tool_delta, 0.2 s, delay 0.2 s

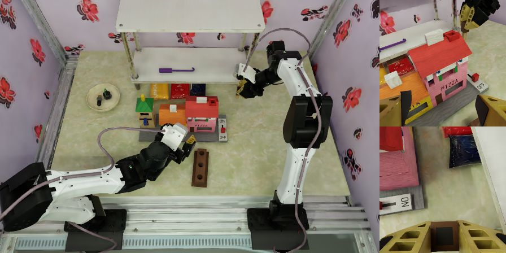R 194 811 616, -62 77 14, 16 -5 99, 19. L -21 761 405, 49 27 83, 84 10 -53, 61. Camera 952, 0 87 49, 100 0 0

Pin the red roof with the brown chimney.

R572466428495505494481 L500500500500500500499
